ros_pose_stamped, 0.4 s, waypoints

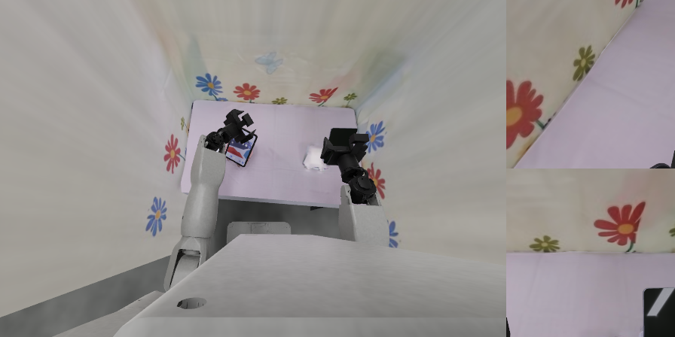R 452 -252 390, 94 -1 -34, -2 -100 -2, 89. L 587 79 295, 68 -59 -43, -73 -54 -42, 89. Base. Head 0 72. Camera 159 59 970, 30 -1 -95, 1 -100 1
right_pose: {position: {x: 0.4523, y: -0.2525, z: 0.3902}, orientation: {x: -0.820, y: 0.013, z: -0.572, w: 0.004}}
right_gripper: {position: 0.0895}
left_pose: {position: {x: 0.5871, y: 0.0789, z: 0.2949}, orientation: {x: 0.699, y: -0.476, z: 0.530, w: 0.059}}
left_gripper: {position: 0.0894}
base: {forward: 0.0000, left: 0.0000, turn_left: 0.000}
head: {pan: 0.000, tilt: 1.254}

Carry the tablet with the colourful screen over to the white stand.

right_pose: {position: {x: 0.4523, y: -0.2525, z: 0.3900}, orientation: {x: -0.820, y: 0.013, z: -0.572, w: 0.004}}
right_gripper: {position: 0.0892}
left_pose: {position: {x: 0.6063, y: 0.0544, z: 0.2433}, orientation: {x: 0.632, y: -0.653, z: 0.410, w: 0.071}}
base: {forward: -0.0002, left: 0.0000, turn_left: 0.000}
